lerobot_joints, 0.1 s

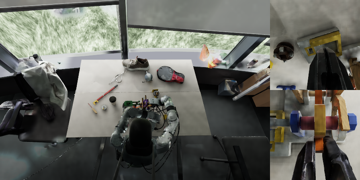R joints -80 -41 89 58 50 -17 72, 334 -92 51, -8 63 -77, 99 13 0, 10. L joints -115 1 -104 16 -5 -7 -70, 211 -81 62, 15 13 -98, 17 97 16, 0. Camera -92 37 1154, 46 1 -89, 7 -100 2
{"right_j1.pos": -80.4, "right_j2.pos": -40.6, "right_j3.pos": 89.0, "right_j4.pos": 57.5, "right_j5.pos": 49.7, "right_j6.pos": -16.5, "right_j7.pos": 72.4, "right_grip.pos": 12, "left_j1.pos": -115.2, "left_j2.pos": 1.1, "left_j3.pos": -103.6, "left_j4.pos": 15.9, "left_j5.pos": -5.4, "left_j6.pos": -6.9, "left_j7.pos": -70.4, "left_grip.pos": 0}

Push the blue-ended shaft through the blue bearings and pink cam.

{"right_j1.pos": -80.4, "right_j2.pos": -40.6, "right_j3.pos": 89.0, "right_j4.pos": 57.5, "right_j5.pos": 49.7, "right_j6.pos": -16.5, "right_j7.pos": 72.4, "right_grip.pos": 0, "left_j1.pos": -114.9, "left_j2.pos": 1.2, "left_j3.pos": -103.9, "left_j4.pos": 17.9, "left_j5.pos": -5.1, "left_j6.pos": -8.9, "left_j7.pos": -70.4, "left_grip.pos": 0}
